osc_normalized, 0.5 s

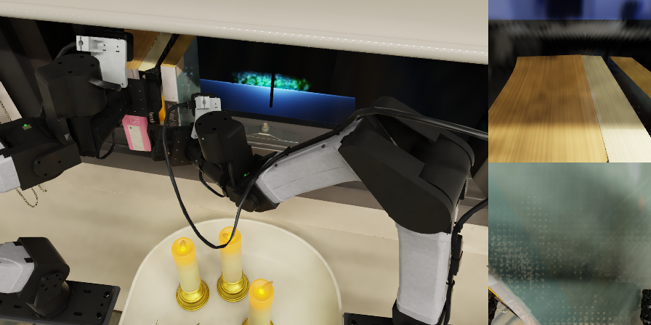R 292 141 181, 68 71 -18, 59 -67 -44, 94. L 307 193 303, 99 -5 -12, -5 -100 -2, 80. Camera -217 -57 683, 66 8 -75, 12 -99 0

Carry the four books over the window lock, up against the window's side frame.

[0.075, 0.278, -0.116, -0.057, 0.050, -0.029, -1.00, 0.062, 0.352, 0.012, 0.040, -0.026, 0.052, 0.00]
